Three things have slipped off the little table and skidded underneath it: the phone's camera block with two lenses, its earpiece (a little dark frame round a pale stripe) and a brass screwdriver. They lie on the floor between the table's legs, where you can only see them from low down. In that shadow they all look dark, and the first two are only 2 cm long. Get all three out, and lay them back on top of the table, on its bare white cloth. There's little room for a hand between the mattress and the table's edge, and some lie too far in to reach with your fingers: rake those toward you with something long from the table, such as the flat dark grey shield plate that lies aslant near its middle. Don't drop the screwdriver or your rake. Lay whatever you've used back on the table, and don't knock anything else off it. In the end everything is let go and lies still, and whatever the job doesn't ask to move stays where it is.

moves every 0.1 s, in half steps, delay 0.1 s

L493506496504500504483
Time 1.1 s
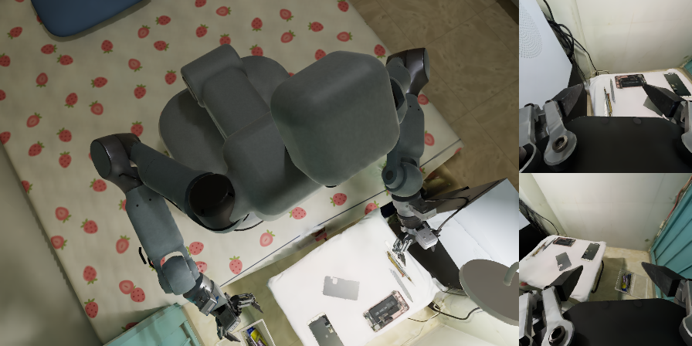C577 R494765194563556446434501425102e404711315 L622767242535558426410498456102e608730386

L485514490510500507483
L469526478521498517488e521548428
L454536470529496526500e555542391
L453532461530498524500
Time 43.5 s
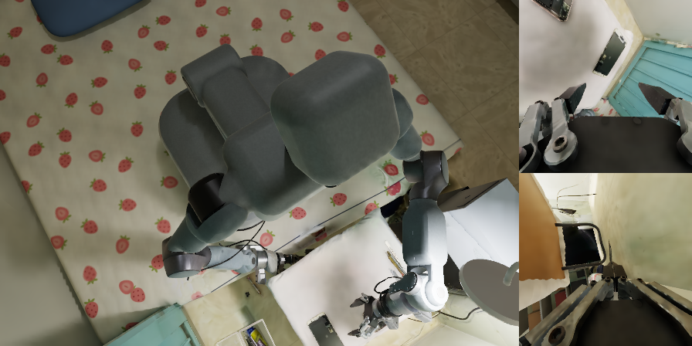C577 R554859242593537503463593499002e439752248 L568787195453579461472445422092e619742313

R578514510491494500498
R577518516492490498498
R569528523496488498498
R560534528498488499498
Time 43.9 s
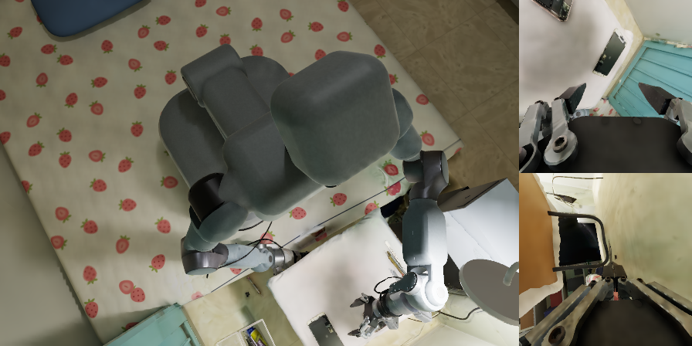C577 R572862246593536507465593491002e453758250 L568787195453579461472445422092e619742313

R544532533504492504498
R536524536508494506498
R522512527507496504498
R516506517505498503498
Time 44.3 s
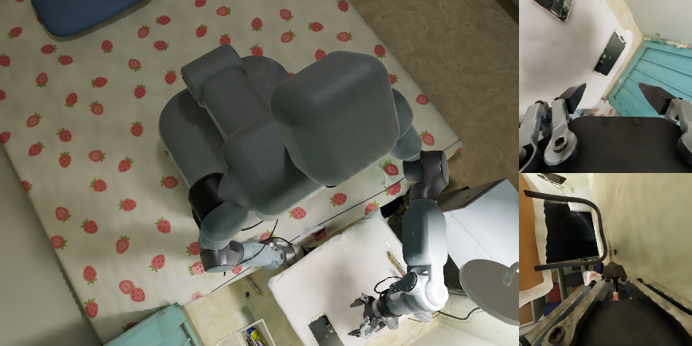C577 R580867253592538514463593493002e463761252 L568787195453579461472445422092e619742313

R506504505
R505498503
R504496500
R504498500
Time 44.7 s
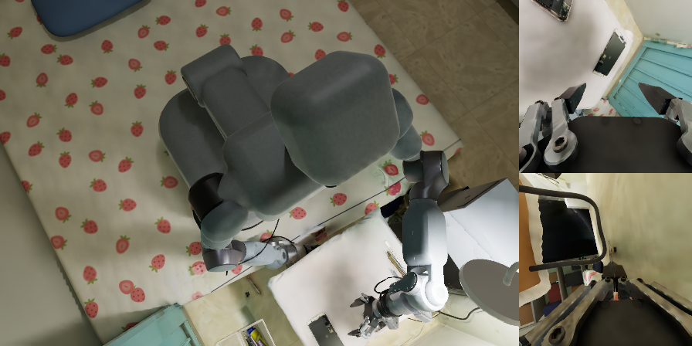C577 R580868254591539514462592494002e464761252 L568787195453579461472445422092e619742313

R502498501
hold
hold
hold
hold
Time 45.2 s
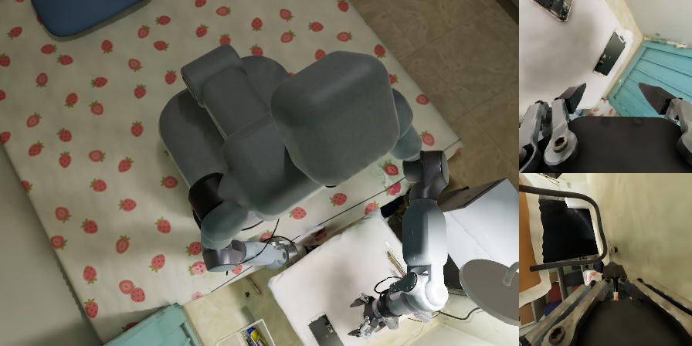C577 R580867254591539514462592494002e464761252 L568787195453579461472445422092e619742313

R500506500
R503514499501502503498
R494518495
R483514489501498503498
R467510481
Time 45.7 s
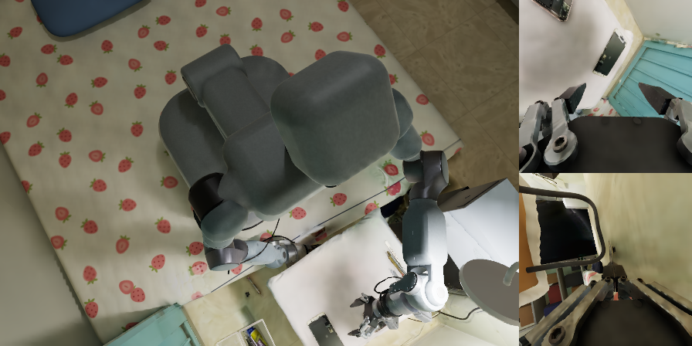C577 R579870254591539515461592495002e465761252 L568787195453579461472445422092e619742313

R456504476498498504498
R450502479
R451502486
R450506488
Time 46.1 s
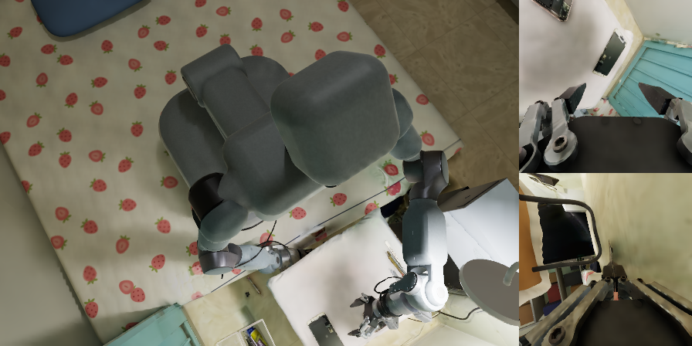C577 R572870250590540515460591494002e461760250 L568787195453579461472445422092e619742313

R450508484499502497498
R451504482498500504498
R449502481498500513498
R456492480496500516498
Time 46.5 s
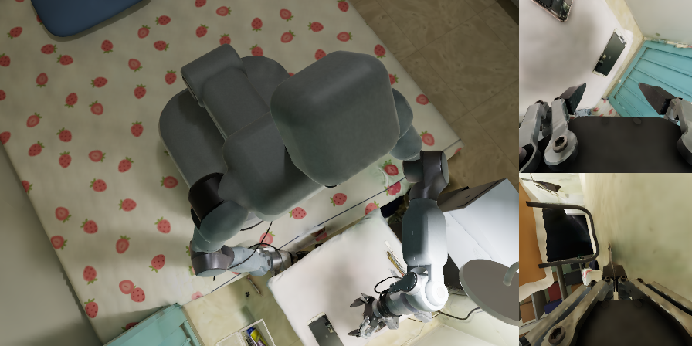C577 R563869247590541515459591494002e455758248 L568787195453579461472445422092e619742313

R461490489496500521498
R471492495496500516498
R480494499498500508498
R488500501e487498509
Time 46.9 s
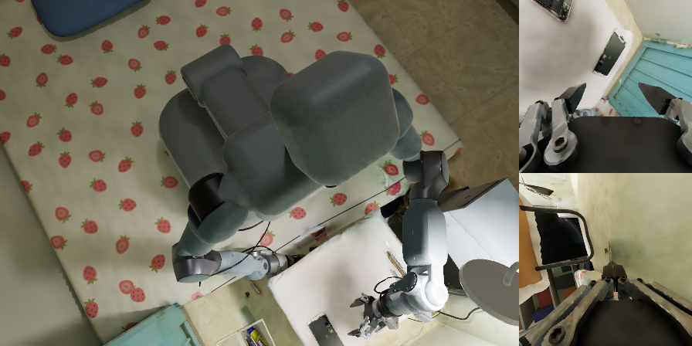C577 R557867244585551513449586493002e444754245 L568787195453579461472445422092e619742313

R494502499e493502510
R496504500
R497504501
R497504501
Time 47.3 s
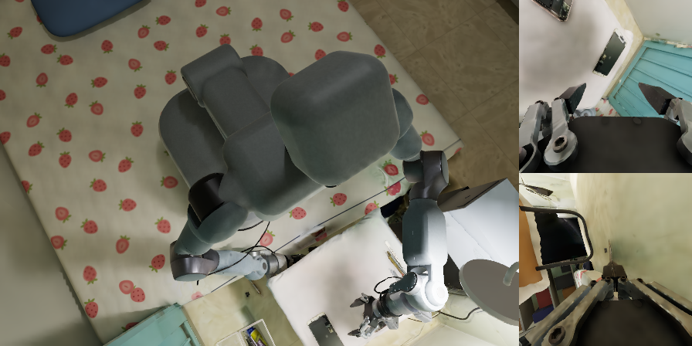C577 R556867244585551513449586493002e442753246 L568787195453579461472445422092e619742313

R497504501
R497504501
R497504501
R497504501
R497502501
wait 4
R499494502501500498498
R502486501501502494498
R518482505502502492498
R537482507500504491498
R559486512500504491498
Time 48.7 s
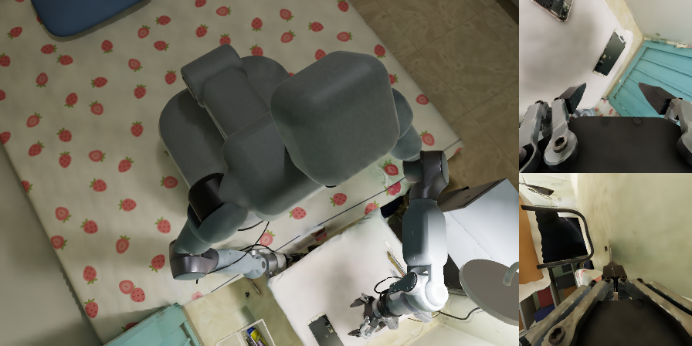C577 R558866246586549512451587493002e443754247 L568787195453579461472445422092e619742313

R565494517501504494498
R546502507501502498498
R523508498499500502498
R506510492
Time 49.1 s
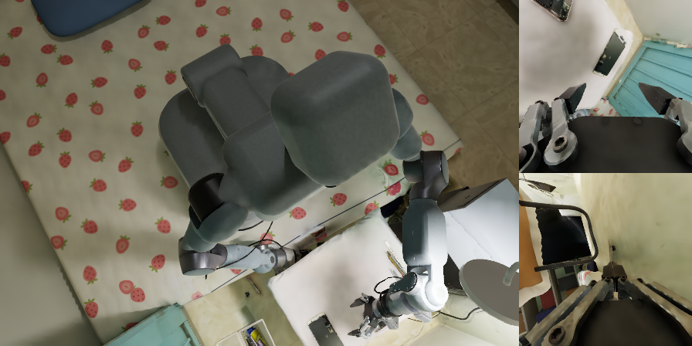C577 R566868248586549512451587494002e448757249 L568787195453579461472445422092e619742313

R501506494499500502498
R483506489
R471502486
R462502483498498504498
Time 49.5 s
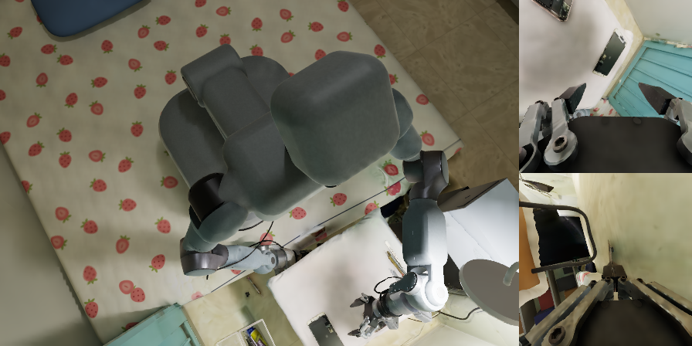C577 R565868248586549512451587494002e448757249 L568787195453579461472445422092e619742313

R462500486
R466500487500500504498e473492504
R467500490e474492507
R468498488500500504498
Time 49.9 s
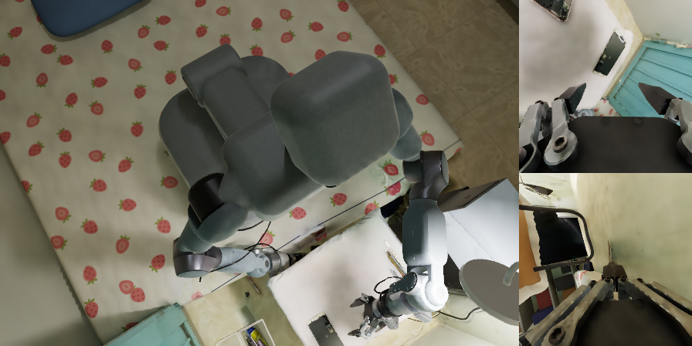C577 R559868245585551512449586493002e443755248 L568787195453579461472445422092e619742313

R469500487
R473500487500502504498
R472500488
R470502489
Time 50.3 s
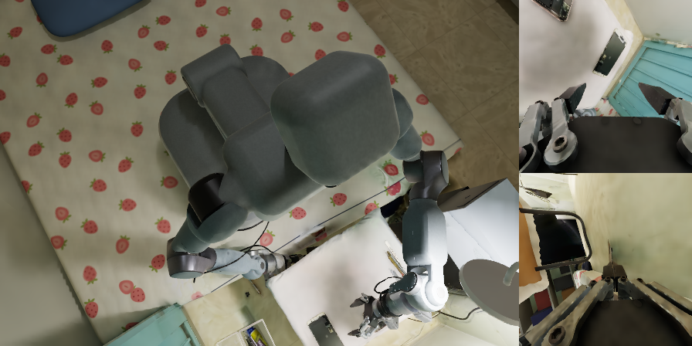C577 R553867244584553512448585493002e439753248 L568787195453579461472445422092e619742313

R469502491499504502498
R473502491498506504498
R475500492500504504498
R481500493
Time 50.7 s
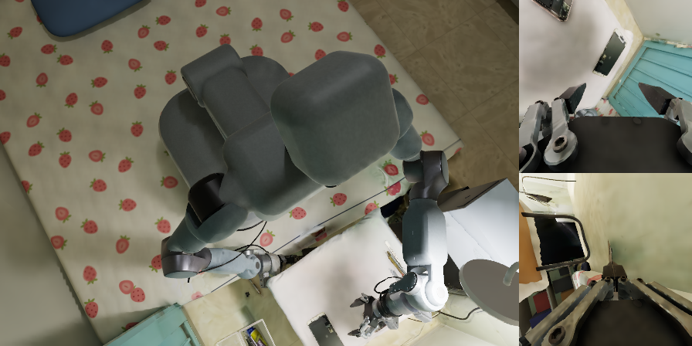C577 R548867242583554510446584494002e436751248 L568787195453579461472445422092e619742313

R486502493499502502498
R491502496
R493502496
R496502496
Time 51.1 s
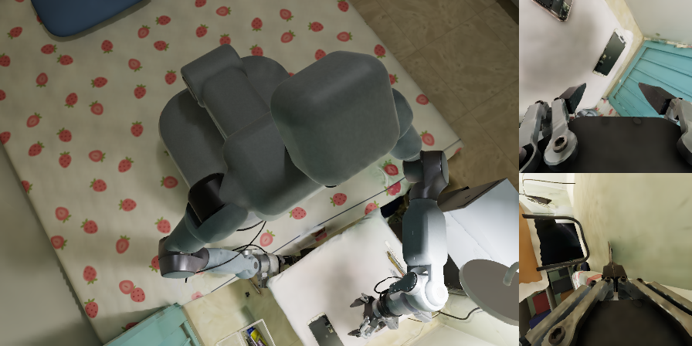C577 R547867242583555509446584495002e434750248 L568787195453579461472445422092e619742313

R496502496
R496502496
R496502496
R497502496
R497502496
R497502496
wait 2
R495500497499502502498
R491500496
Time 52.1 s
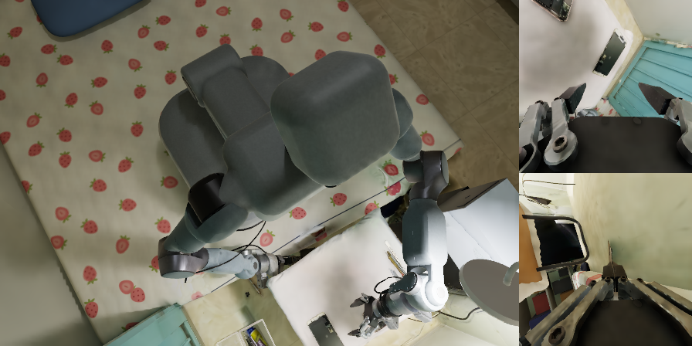C577 R546867241583555508445583495002e434750248 L568787195453579461472445422092e619742313

R486498497501504503498
R481498497501504503498
R477498497
R475500496
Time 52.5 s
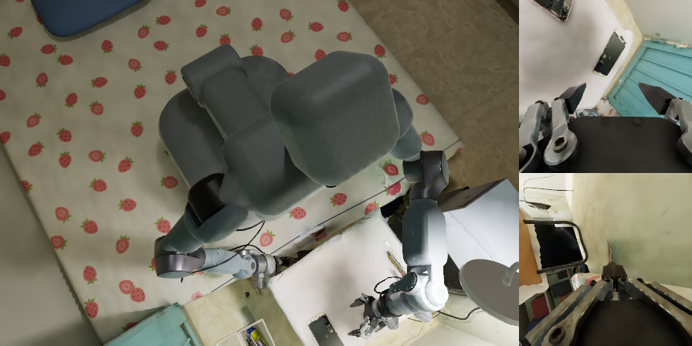C577 R543867240582557506444583496002e431749248 L568787195453579461472445422092e619742313

R475500496
R475500496
R476500495
R474500494502496501498
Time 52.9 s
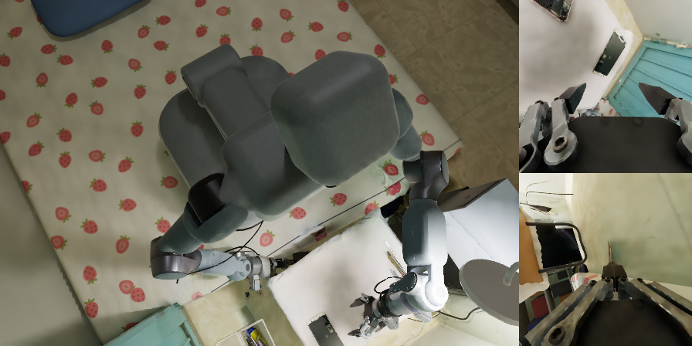C577 R538866238582556506444583496002e429747247 L568787195453579461472445422092e619742313

R474500494501494503498
R474500489
R471498492498494504498
R464496491499490506498
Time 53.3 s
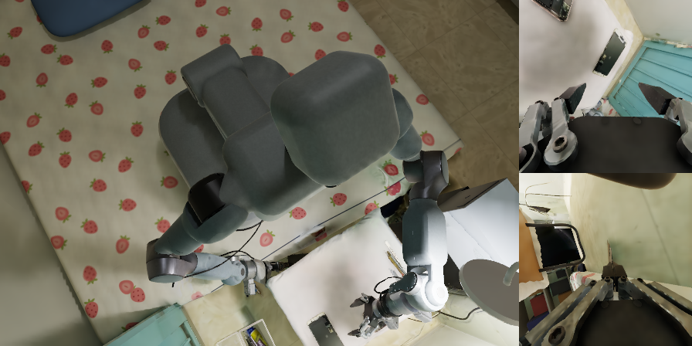C577 R532866235581558508442582495002e427745245 L568787195453579461472445422092e619742313

R454494484499488506498
R448494478499488506498e483482489
R443498476501486503498e488486489
R442500473502488501498
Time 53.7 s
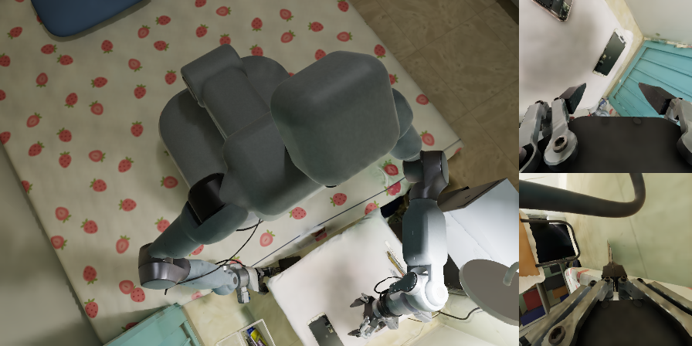C577 R521865230578561516440579489002e423740242 L568787195453579461472445422092e619742313

R441500470500490504498
R441498475498490508498
R445494477497488510498
R447492476496488512498
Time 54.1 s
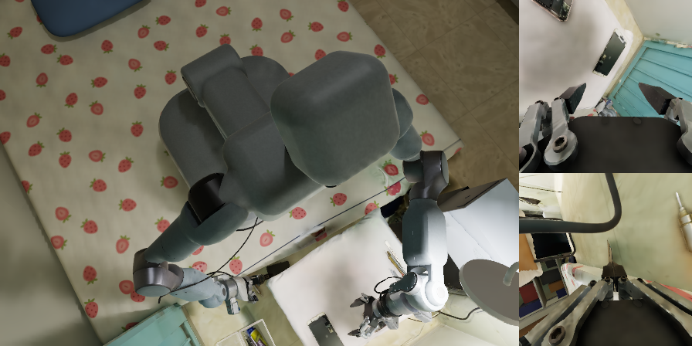C577 R510865224574564519438577484002e422736238 L568787195453579461472445422092e619742313

R454490470496482512498
R457492469497478510498
R462492465497480510498
R463492466496482512498
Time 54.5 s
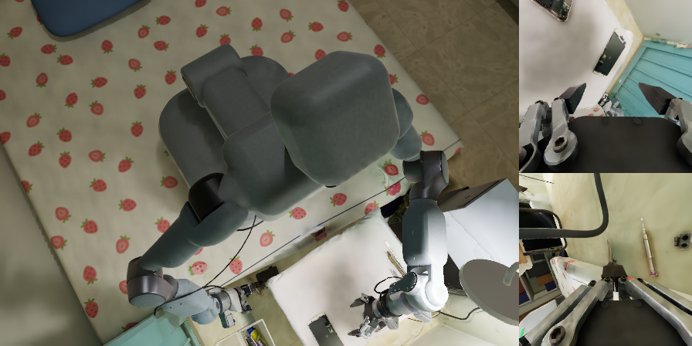C577 R499863216565571527434570473002e421731232 L568787195453579461472445422092e619742313

R476494477496486507498
R486498488498490504498
R495500502499494502498
R499500506e504494488
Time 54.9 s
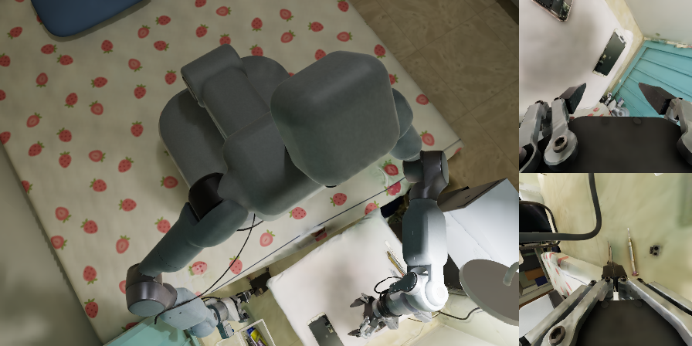C577 R495862212560574529433567468002e421729228 L568787195453579461472445422092e619742313

R502500510e505494489
R504502511
R504502509
R504502509
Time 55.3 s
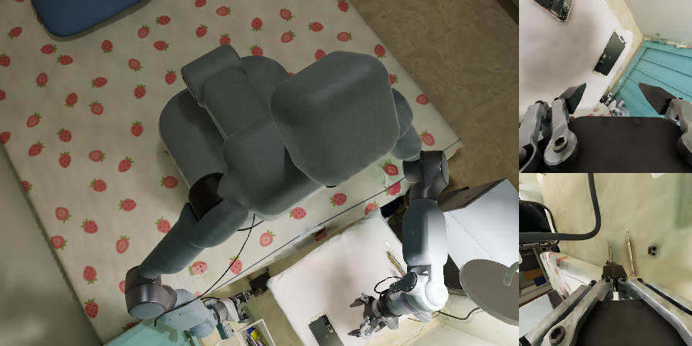C577 R494862211560575529433567467002e421727227 L568787195453579461472445422092e619742313

R504502509
R504500509
R504500509
R504502509
R504500509
R504500509
R504500509
R504490506503496499498
R504480502503492499498
R512474504501478498498
R525472508499464497498
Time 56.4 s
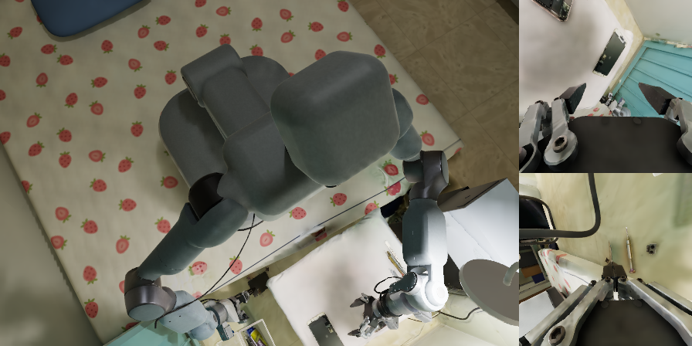C577 R492861212557575533434566464002e422727226 L568787195453579461472445422092e619742313

R544476511500458496498
R547482517503456495498e560504452
R546490519502456496498e567506451
R539498515501456498498
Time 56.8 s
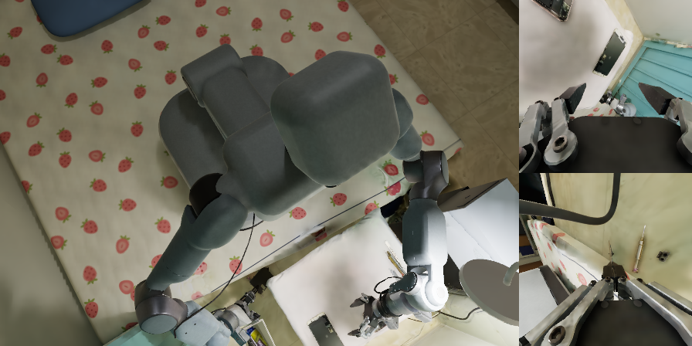C577 R497859215542576550450565442002e431727218 L568787195453579461472445422092e619742313

R536498514502470496498
R528498507501482498498
R513496506501492498498
R519492507
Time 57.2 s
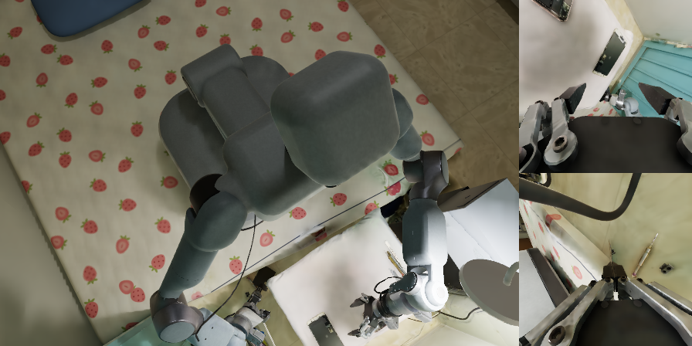C577 R500860217533576555460565435002e439728213 L568787195453579461472445422092e619742313

R514492507
R514492507
R514492507
R514492507
R513494506
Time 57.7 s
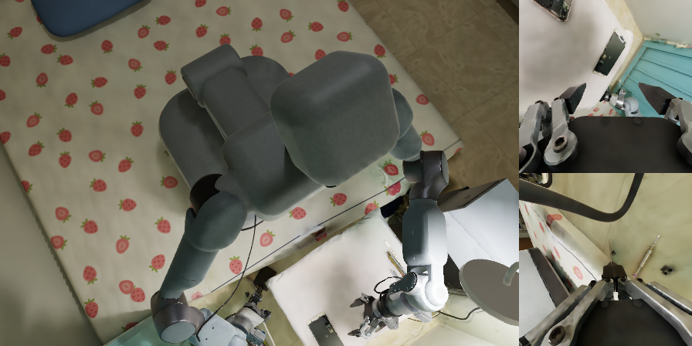C577 R501859217533576556460565435002e439728213 L568787195453579461472445422092e619742313

R510494503
R506496501
hold
hold
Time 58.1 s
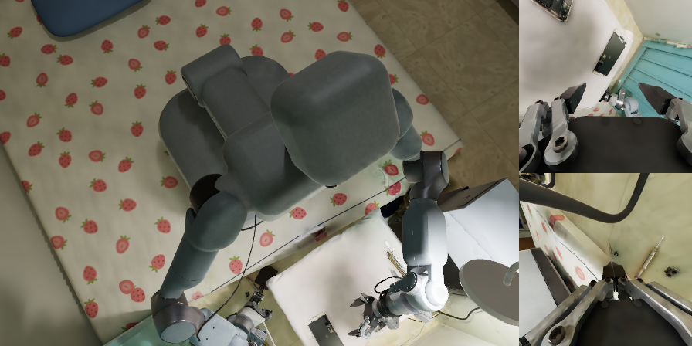C577 R502859218534575556461566436002e440728213 L568787195453579461472445422092e619742313

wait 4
R500508500
R500514500
R495518497
R487520494
R480514486e518500491
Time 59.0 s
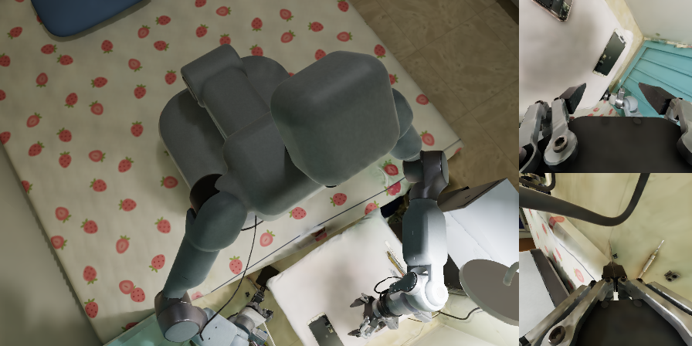C577 R503860217535575557461566436002e442730213 L568787195453579461472445422092e619742313

R476508477e513494487
R470504467496500503498
R471504465496504503498
R468504466
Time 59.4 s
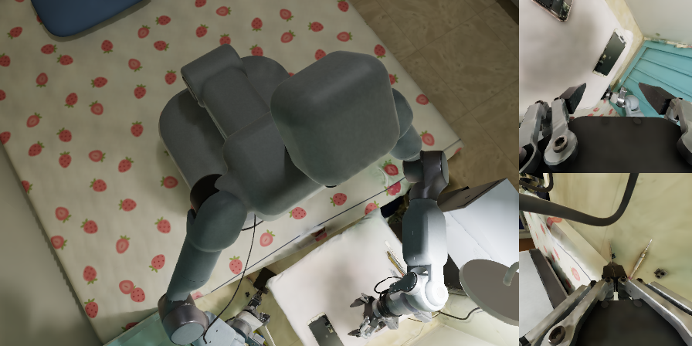C577 R500861213535575556461566436002e444730212 L568787195453579461472445422092e619742313

R466504465498504504498
R477504475
R483504485
R490494497496502503498
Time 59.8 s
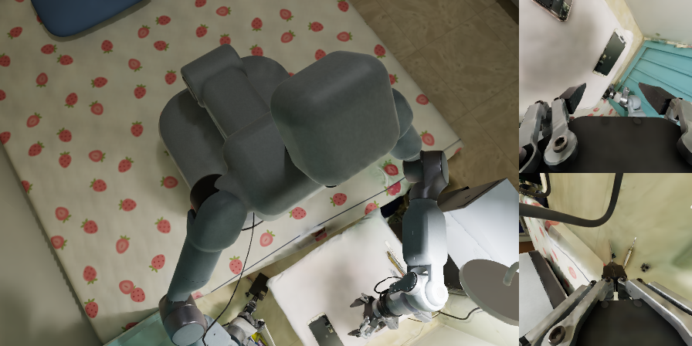C577 R496861207536575555459566437002e444729211 L568787195453579461472445422092e619742313

R495484506
R496478512499504502498e471468492
R504478515e478472491
R495488511
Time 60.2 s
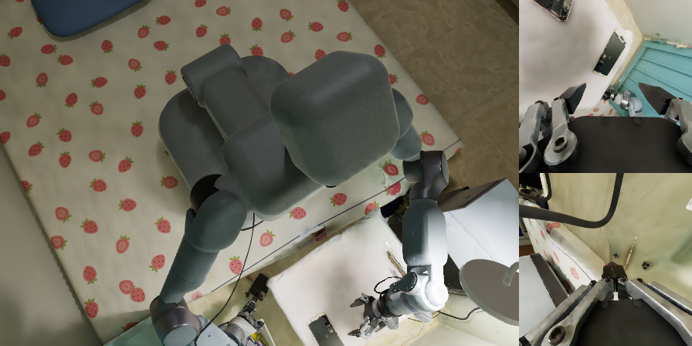C577 R496858208537577553456564437002e440725211 L568787195453579461472445422092e619742313

R496498504
R496502500
R496502500
R496502500
R496502500
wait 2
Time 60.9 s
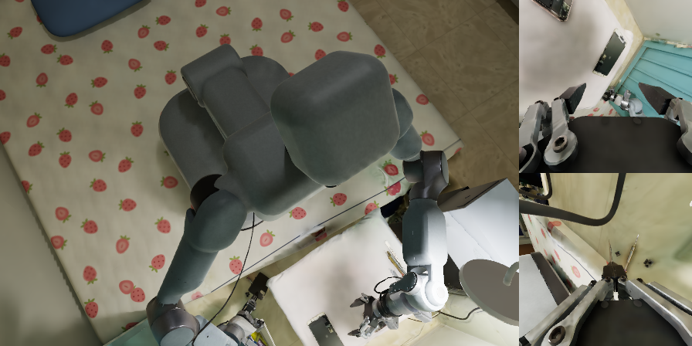C577 R495857209536577553456564437002e438723211 L568787195453579461472445422092e619742313

hold
R496490503492504494498
R496478504484508487498
R488462514471502478498
R495452522458494468498
R499456529454474468498
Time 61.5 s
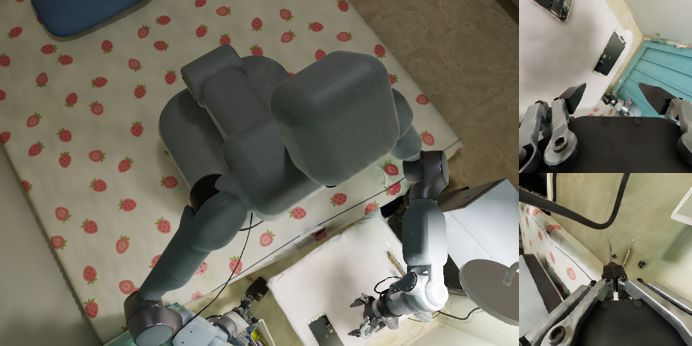C577 R493851208549580533464554424002e424714215 L568787195453579461472445422092e619742313

R499468529453458474498
R506472519452454476498
R495478515451454478498
R495480511452450480498
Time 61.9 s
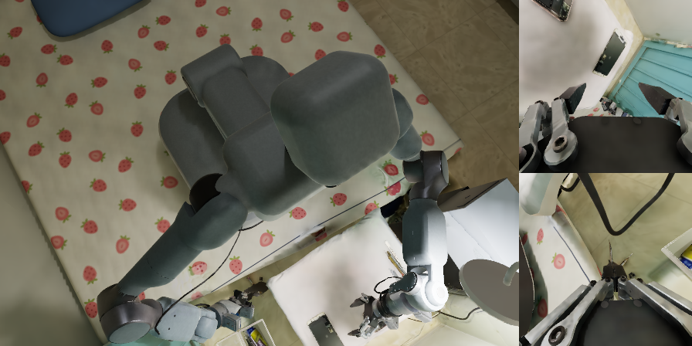C577 R492847210554581521497527404002e415706218 L568787195453579461472445422092e619742313

R496482509454450484498
R499482502454450486498
R498484499452450485498e481488515
R499484497453450483498e483492516
